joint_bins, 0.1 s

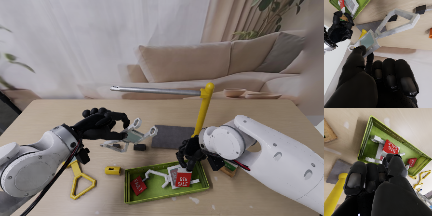R joints -56 -48 36 -98 -27 10 52, 382 -85 80, -57 41 -72, -81 -13 57, 1, tips 1 -145 194, 15 -150 191, -4 -123 119, -5 -129 104, 21 -117 96. L joints 84 -33 -59 -118 20 11 -6, 441 104 238, 1 -87 -50, 100 2 -1, 8, tips -6 146 201, 10 156 184, -4 127 108, 4 136 94, 15 128 80. Camera 162 -9 622, 70 1 -72, 0 -100 -1

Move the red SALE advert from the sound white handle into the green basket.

128 128 128 128 128 128 129 0 128 128 128 128 128 128 128 128 128 128 128 128 128 128 128 128 128 128 128 128 128 128 0 128 128 128 128 128 128 128 128 128 128 128 128 128 128 128
